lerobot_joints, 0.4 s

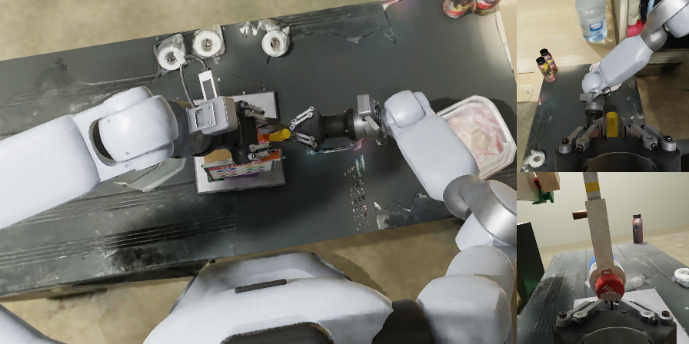R joints -37 61 -22 41 37 31 -70, 412 -70 125, 10 96 -26, 98 -14 -11, 0. L joints -28 -43 65 -122 -67 41 21, 333 -79 470, 0 -66 -75, -100 4 -4, 25. Camera 118 1 1500, 16 -3 -99, -18 -98 0
{"right_j1.pos": -36.7, "right_j2.pos": 61.3, "right_j3.pos": -21.7, "right_j4.pos": 41.0, "right_j5.pos": 36.7, "right_j6.pos": 30.7, "right_j7.pos": -70.5, "right_grip.pos": 0, "left_j1.pos": -28.2, "left_j2.pos": -42.7, "left_j3.pos": 65.1, "left_j4.pos": -122.0, "left_j5.pos": -66.6, "left_j6.pos": 41.2, "left_j7.pos": 20.5, "left_grip.pos": 27}

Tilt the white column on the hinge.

{"right_j1.pos": -36.7, "right_j2.pos": 61.3, "right_j3.pos": -21.7, "right_j4.pos": 41.0, "right_j5.pos": 36.7, "right_j6.pos": 30.7, "right_j7.pos": -70.5, "right_grip.pos": 0, "left_j1.pos": -35.9, "left_j2.pos": -39.3, "left_j3.pos": 69.4, "left_j4.pos": -123.2, "left_j5.pos": -69.4, "left_j6.pos": 39.0, "left_j7.pos": 23.2, "left_grip.pos": 26}
